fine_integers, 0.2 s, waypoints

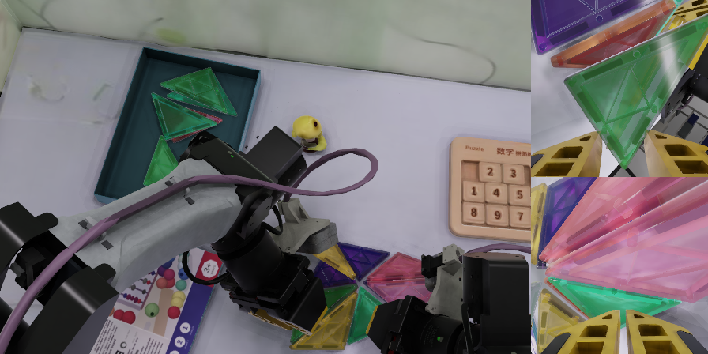R 184 -123 24, 24 54 -81, -18 -79 -58, 3. L 173 -26 57, -47 -53 -71, -19 -72 67, 27. Camera 56 -2 817, 35 4 -94, 11 -99 0
18361,-12310,2377,-25061,3320,-2329,346,17282,-2568,5725,23738,-4595,-5072,2720

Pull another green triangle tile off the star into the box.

18352,-12314,2382,-25085,3303,-2337,364,17412,-2376,6238,23761,-4532,-5010,1246
